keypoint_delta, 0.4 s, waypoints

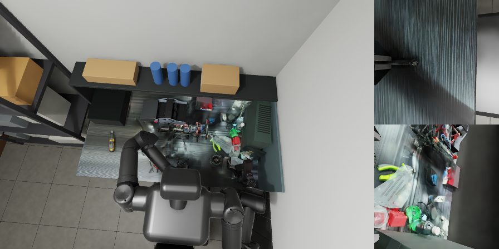R 321 1135 168, -16 57 80, 98 3 18, 107. L -6 1335 131, 2 97 25, -100 0 7, 5. Camera 1357, 1 95 32, 100 -2 0

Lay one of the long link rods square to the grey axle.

L499505502486499500515499498
